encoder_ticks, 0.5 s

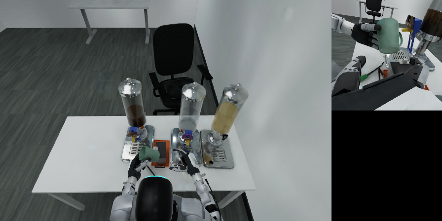R joints 20 -41 10 -18 1 -15 -2, 282 -68 198, 17 96 -22, 97 -13 18, 89, tips 12 83 174, 11 193 177, -1 112 104, -22 117 102, -41 127 102. L joints 29 9 -5 -29 -27 13 2, 303 89 191, 56 -67 49, 82 36 -44, 80, tips 13 89 167, 18 190 178, 17 112 102, 38 117 97, 57 126 94. Camera -128 -36 1108, 65 2 -76, 4 -100 0
2274,1584,2161,1838,2065,1876,2026,89,12,83,174,11,193,177,-1,112,104,-22,117,102,-41,127,102,2373,2150,1987,1717,1736,2198,2066,80,13,89,167,18,190,178,17,112,102,38,117,97,57,126,94

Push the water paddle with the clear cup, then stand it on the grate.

2371,1558,2087,1904,2090,1772,2014,96,12,83,174,11,192,177,-1,112,104,-22,117,102,-41,127,102,2355,2184,2005,1706,1842,2244,2159,34,13,89,167,18,190,178,17,112,102,38,117,97,57,126,93
